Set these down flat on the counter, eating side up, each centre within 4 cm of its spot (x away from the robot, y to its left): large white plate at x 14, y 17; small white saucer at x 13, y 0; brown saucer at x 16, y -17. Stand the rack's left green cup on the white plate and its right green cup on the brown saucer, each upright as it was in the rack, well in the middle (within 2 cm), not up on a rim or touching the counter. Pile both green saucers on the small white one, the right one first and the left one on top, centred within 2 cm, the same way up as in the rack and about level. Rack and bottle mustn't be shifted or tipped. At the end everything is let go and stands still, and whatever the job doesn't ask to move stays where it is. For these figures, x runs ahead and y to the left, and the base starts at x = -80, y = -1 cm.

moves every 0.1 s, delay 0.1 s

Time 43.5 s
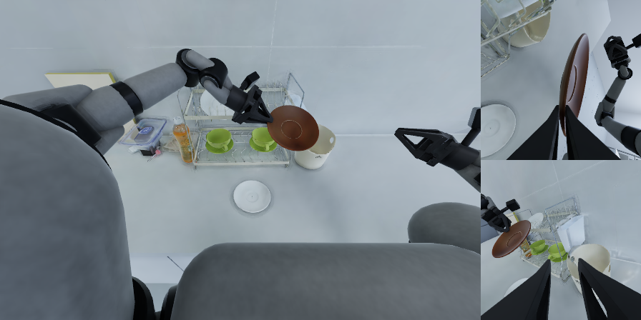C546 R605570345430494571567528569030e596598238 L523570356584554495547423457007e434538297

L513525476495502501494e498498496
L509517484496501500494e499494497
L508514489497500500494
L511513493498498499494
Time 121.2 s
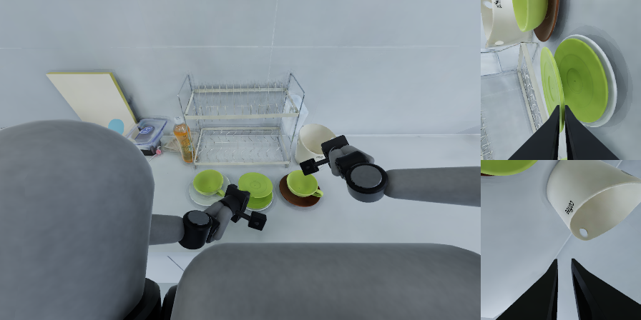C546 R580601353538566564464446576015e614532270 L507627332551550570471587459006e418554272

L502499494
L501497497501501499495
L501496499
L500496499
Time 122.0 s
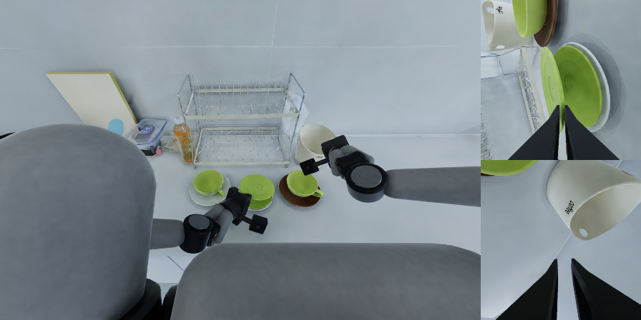C546 R580601353538566564464446576015e614532270 L508627330553549569471587460006e418556271

L500497500
L501497500
L501498500
L501498500
L501498500
L501498500
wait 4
L500501498
L499503497
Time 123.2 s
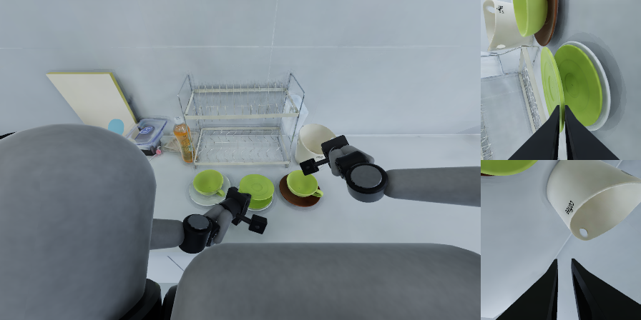C546 R580601353538566564464446576015e614532270 L507627330553549569471587461006e418556271

L498504497
L497507497501500501495
L497508498e499510493
L497510498e499511492
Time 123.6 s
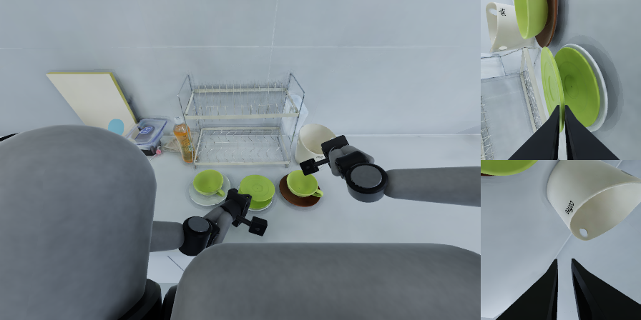C546 R580601353538566564464446576015e614532270 L508628329554547570472588462006e418557271

L497509499
L498505499
L498501503
L498501502
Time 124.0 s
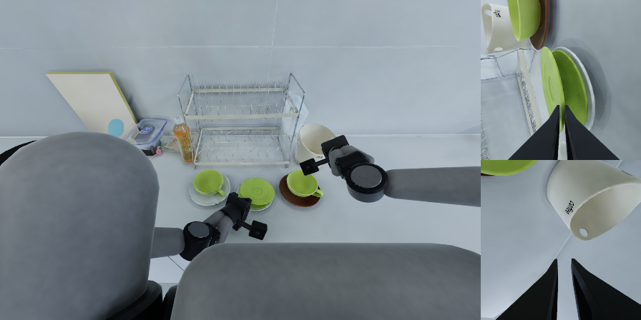C546 R580601353538566564464446576015e614532270 L508630328553548570471588462006e418560269

L497501502
L497501502
L497501503
L498501502
L498501501
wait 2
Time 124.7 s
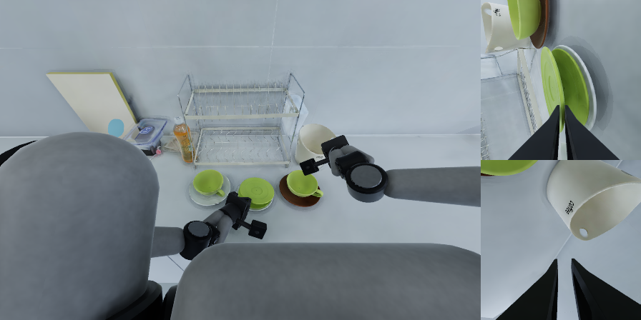C546 R580601353538566564464446576015e614532270 L508630328553548570471588462006e418560269

hold
L500500500500500500514
L500499500500500500511
L500499500500500500509
hold
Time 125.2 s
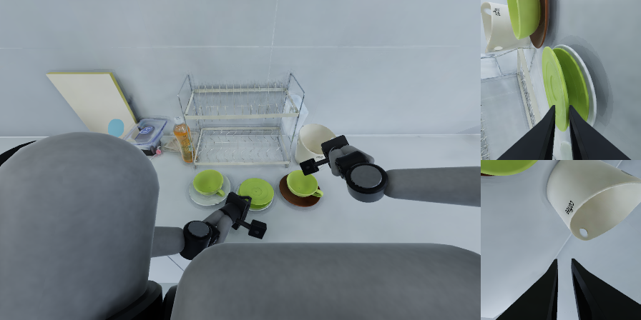C546 R580601353538566564464446576015e614532270 L507631329553548570471588462015e418559269

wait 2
L500500499493500505500
L499500498486500509500
L498494497484499511500
L495494494484499511500
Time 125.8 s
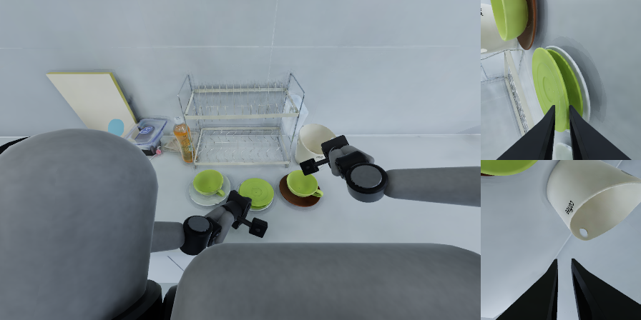C546 R580601353538566564464446576015e614532270 L507632328549560563464580452015e418556270

L492491492485500510500
L490486493487501509500
L482476497491505505500
L475469500494510501500
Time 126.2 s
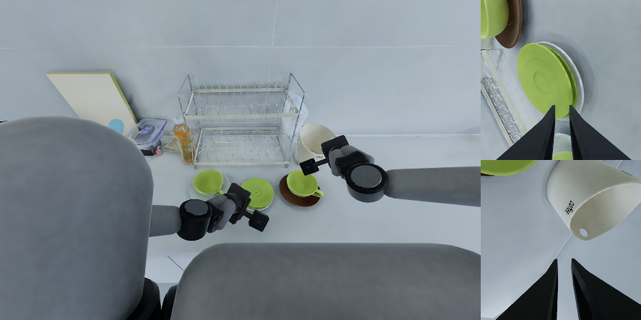C546 R580601353538566564464446576015e614532270 L504628325541577549453564439015e416546270

L462460509498511499500e492436473
L458454512501511496500e496438470
L461447509503509495500
L464446502502506496500
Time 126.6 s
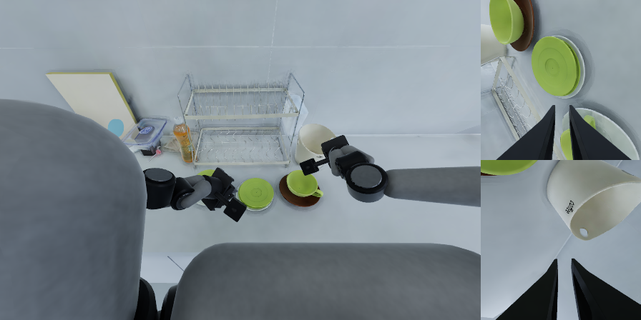C546 R580601353538566564464446576015e614532270 L493613326552577537445563446015e413526261

L479465501501503498500
L491485502
L501498499
L502499499
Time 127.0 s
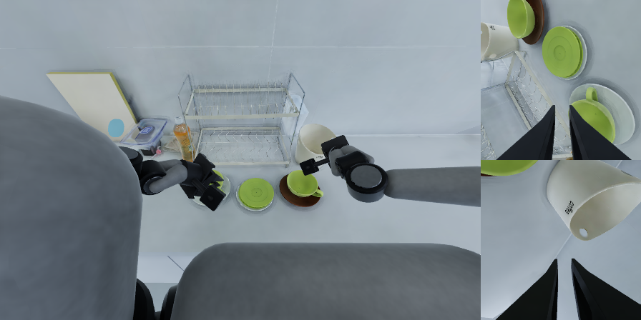C546 R580601353538566564464446576015e614532270 L485602327555575536444565449015e414516252

L502499499
L501499500
L501498500
L501499500
hold
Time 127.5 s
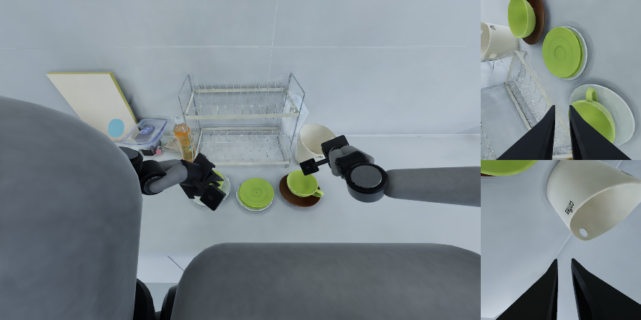C546 R580601353538566564464446576015e614532270 L485602327555575536444565449015e414516252

hold
hold
hold
hold
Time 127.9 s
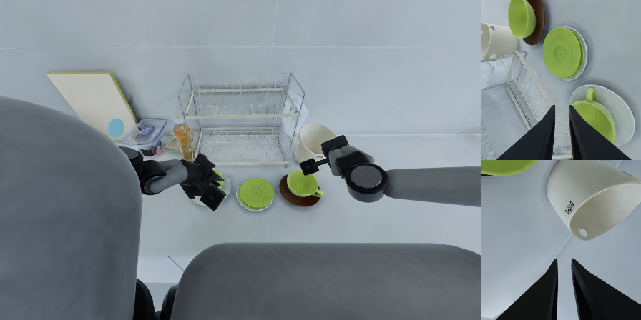C546 R580601353538566564464446576015e614532270 L485602327556575536444566449015e414516252

hold
hold
hold
hold
